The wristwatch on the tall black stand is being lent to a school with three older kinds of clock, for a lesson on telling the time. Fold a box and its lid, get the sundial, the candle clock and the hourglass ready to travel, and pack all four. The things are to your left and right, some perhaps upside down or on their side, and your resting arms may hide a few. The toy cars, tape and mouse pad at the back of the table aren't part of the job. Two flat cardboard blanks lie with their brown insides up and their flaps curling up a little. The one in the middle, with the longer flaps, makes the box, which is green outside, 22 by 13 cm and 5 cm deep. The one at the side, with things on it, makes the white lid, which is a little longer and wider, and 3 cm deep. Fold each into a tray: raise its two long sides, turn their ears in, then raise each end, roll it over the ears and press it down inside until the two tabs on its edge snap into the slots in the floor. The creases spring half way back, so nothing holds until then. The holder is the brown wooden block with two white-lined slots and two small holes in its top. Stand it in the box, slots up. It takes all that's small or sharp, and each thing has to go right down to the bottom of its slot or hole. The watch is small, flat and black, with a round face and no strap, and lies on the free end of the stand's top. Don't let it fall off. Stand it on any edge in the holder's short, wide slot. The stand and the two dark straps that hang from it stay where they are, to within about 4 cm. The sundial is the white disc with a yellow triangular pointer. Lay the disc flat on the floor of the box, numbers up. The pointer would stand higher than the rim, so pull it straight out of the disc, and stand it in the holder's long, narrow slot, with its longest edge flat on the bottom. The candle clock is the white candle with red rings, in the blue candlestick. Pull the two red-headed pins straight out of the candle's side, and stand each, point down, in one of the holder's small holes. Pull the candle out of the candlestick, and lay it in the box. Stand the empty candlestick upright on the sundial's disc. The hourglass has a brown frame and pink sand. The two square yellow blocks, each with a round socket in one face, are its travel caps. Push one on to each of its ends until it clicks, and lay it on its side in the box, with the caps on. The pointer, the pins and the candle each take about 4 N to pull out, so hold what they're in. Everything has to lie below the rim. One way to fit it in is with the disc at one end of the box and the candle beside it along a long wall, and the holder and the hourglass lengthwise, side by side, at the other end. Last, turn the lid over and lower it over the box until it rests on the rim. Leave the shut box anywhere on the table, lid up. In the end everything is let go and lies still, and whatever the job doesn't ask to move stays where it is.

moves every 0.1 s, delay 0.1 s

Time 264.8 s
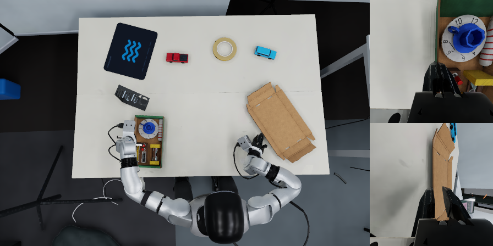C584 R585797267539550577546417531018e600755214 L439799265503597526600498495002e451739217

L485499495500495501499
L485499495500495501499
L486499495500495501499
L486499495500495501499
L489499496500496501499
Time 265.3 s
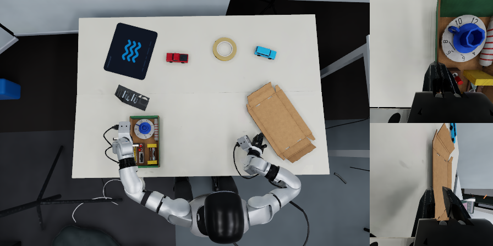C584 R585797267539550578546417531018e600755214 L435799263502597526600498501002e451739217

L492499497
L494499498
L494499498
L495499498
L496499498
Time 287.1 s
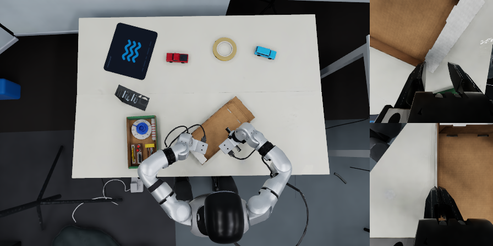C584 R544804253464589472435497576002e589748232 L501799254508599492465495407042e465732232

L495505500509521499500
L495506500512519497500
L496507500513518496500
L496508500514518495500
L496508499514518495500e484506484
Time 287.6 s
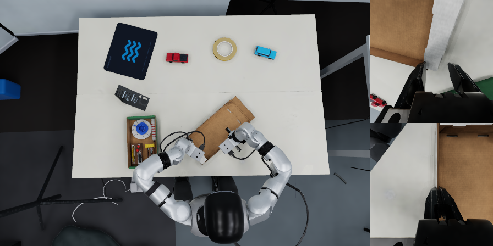C584 R544804253464589472435497576002e589748232 L499800255512599507440513421042e460731229

L497508498513518495500
L498507497508512497500
L498506496502507500500
L498505495
L497505495
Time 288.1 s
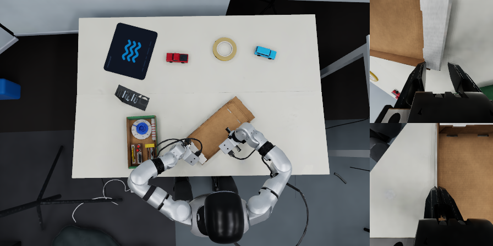C584 R544804253464589472435497576002e589748232 L499801257521596520429529435042e456732224

L497505495
L497505496
L497505495
L497505495
L498505495
L497505495
L497505495
L498505495
L498505495
L500505498495502504482
L503505501493503507482
L502506501489503511490
L501507500488502512495
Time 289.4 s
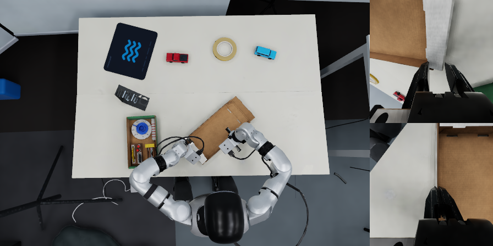C584 R544804253464589472435497576002e589748232 L500800258516597517426523437030e458732227

L500508499487500512500
L498507497486500513500
L496507496490500509500
L495508496494500505500
L496509496497500502500
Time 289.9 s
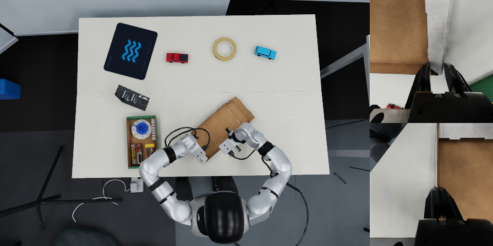C584 R544804253464589472435497576002e589748232 L502803259502600503424504435026e466733233

L495510496497500502500
L496506498
L497502499
hold
hold
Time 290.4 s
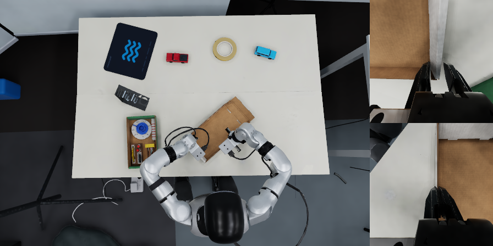C584 R544804253464589472434497575002e589748232 L501805258501600501424501435025e467735234

L498500501
L498500501
hold
hold
hold
L499499500500500501475
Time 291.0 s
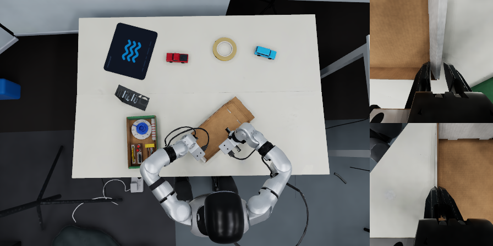C584 R544804253464589472434497575002e589748232 L501805258501600500424501435025e467735234

L499499500500500501475
R502500501 L499499500501500500488
R502500501 L500499501501500500492
R502500501 L500499501501500500492
R502500501 L500499501501500500492
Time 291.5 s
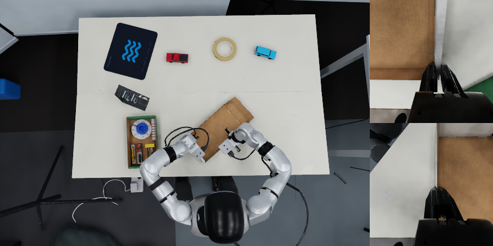C584 R543803252464589472434497575002e588748232 L501806257500600500424500435009e467735234

R502500501
R502500501
hold
hold
R501499500500499500514
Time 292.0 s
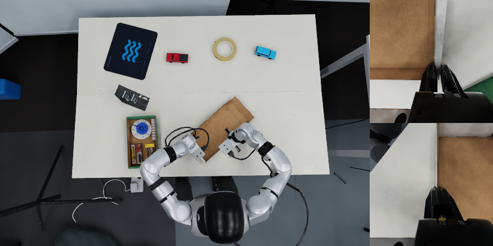C584 R543803253464589472434497575002e589748232 L501805257500600501424501435009e467735234

R501499500500499500511
R499499500500499500507
R494499498 L502500501
R495499499 L502500501
R496499499 L502500501
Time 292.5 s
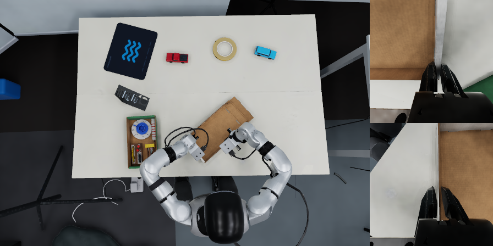C584 R545804253465589472435498576013e589747232 L500805257499600500424500435009e467734234

R498484500 L502500501
R499469500
R498466499
R502476490504497503500 L498500505500508500492
R507484482509493505500 L493500510500516500492
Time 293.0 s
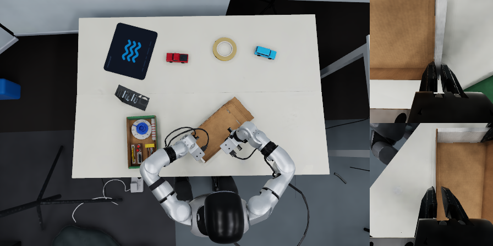C584 R544795253465590473433497574013e591743231 L500805257500600501423500436009e467734234

R511492476515489506500 L491500514500521500492
R509499473517486507500e526485472 L491500514499522500492
R510503472519485507500 L492500515499523500492
R510505471518484507500 L493500515500523501492
R510507470517484507500 L494499515500522501492
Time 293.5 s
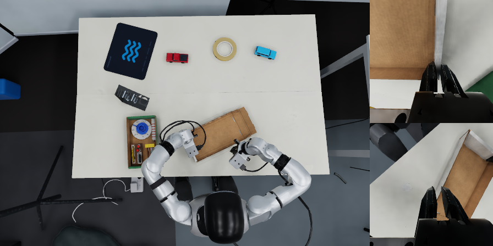C584 R551793243461592488424476561013e602736220 L498806264501600500408501462009e469734235

R511506472518484507500 L495499514500522501492
R512506471518485506500 L496500514499521501492
R510505472517486505500 L497499513499520501492
R505504479511489504500 L495499510500513501492
R504504482509491504500 L495499507500510502492
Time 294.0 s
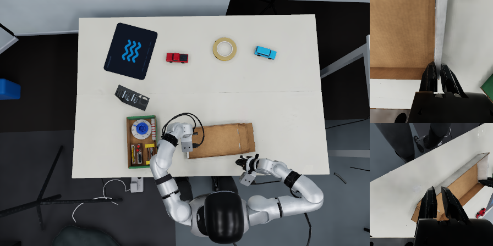C584 R556795233456589505417457535013e607727206 L499806270502600500400502494009e477736239

R506505484507493504500 L497499507500509501492
R509506483506494502500 L499499507500509501492
R506505485505495502500 L496499506500507502492
R505504486504496501500 L496499505500506502492
R504504490 L495499504500504502492
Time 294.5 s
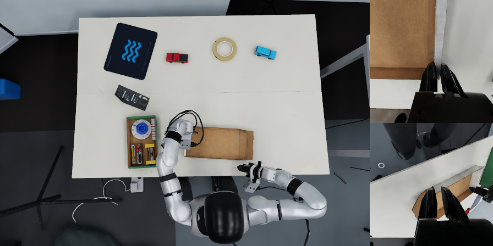C584 R558796228451586511416449520013e607722201 L500806272502600499400502508009e482737240

R503503493 L496499505500506501492
R503504495 L498499506501509501492
R503504495 L499499508501511502492
R503504495 L497499507501509502492
R503504495 L494499506501504503492
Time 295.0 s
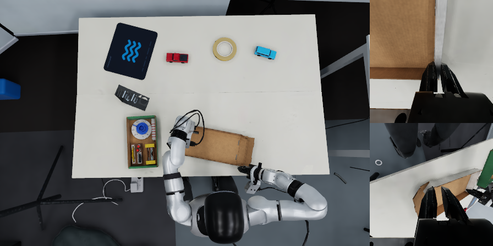C584 R558796227450586513416448517013e606721201 L502806274503600499402503522009e488737241

R502503496 L492499503
R501501498 L491499503501499503492
R501501499 L492499502
L493499502
L493499502
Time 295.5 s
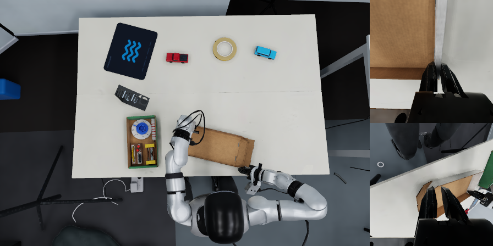C584 R559796226450586512416449518013e606721201 L502806274502600499403502524009e491737241

L495499502
L497499502
L497499501
hold
hold
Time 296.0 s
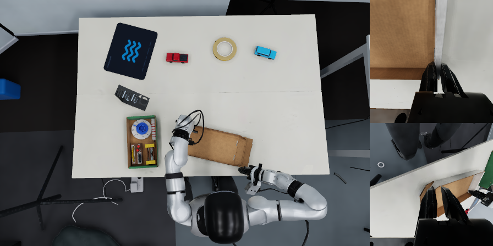C584 R559796226450586511416449519013e607721201 L500805275500600500403500524009e490737241

L502500500
hold
hold
R500511500499500500487
R499522500499499499487
R500521506
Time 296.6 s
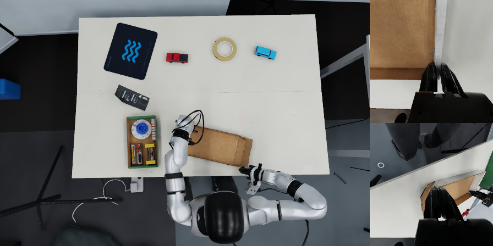C584 R558799226450586511416449519001e607723201 L500805275500600500403500524009e490737241

R504514513
R504506519
R501502520
R496499521
R493498521
